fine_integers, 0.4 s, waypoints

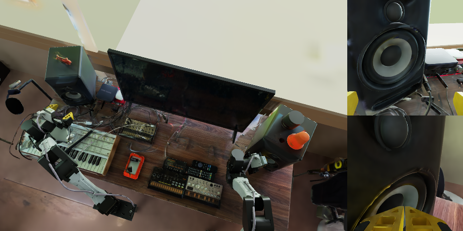R 414 -350 149, 46 -88 -9, -89 -46 -2, 0. L 374 731 141, 98 -20 -8, -20 -98 3, 93. Camera 45 42 1258, 39 9 -92, 28 -96 2
41405,-35016,14858,16286,-10040,15118,0,37361,73147,14059,21913,-1977,20177,9339

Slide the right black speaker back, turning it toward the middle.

44770,-33411,16378,16730,-10291,15999,0,37344,73089,14004,21843,-1923,20070,9400
